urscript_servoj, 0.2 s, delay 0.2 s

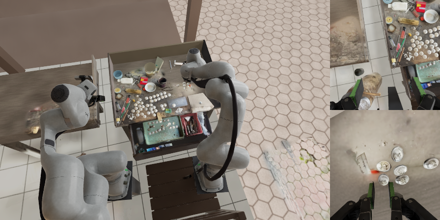R joints -15 49 23 -87 -24 132 -149, 701 -266 18, -1 -1 -100, 24 97 -1, 28. L joints 5 -63 7 -161 2 125 9, 344 360 384, 46 0 -89, 0 -100 0, 88. Camera -196 -5 1238, 47 -3 -88, -7 -100 0
servoj([-0.2621, 0.8622, 0.3951, -1.5266, -0.4168, 2.3019, -2.5961]) # right
rq_move(172) # right
servoj([0.0801, -1.0987, 0.1160, -2.8103, 0.0356, 2.1742, 0.1534]) # left
rq_move(0) # left

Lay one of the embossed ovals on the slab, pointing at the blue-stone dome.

servoj([-0.2653, 0.8914, 0.4032, -1.4975, -0.4225, 2.3104, -2.5971]) # right
rq_move(173) # right
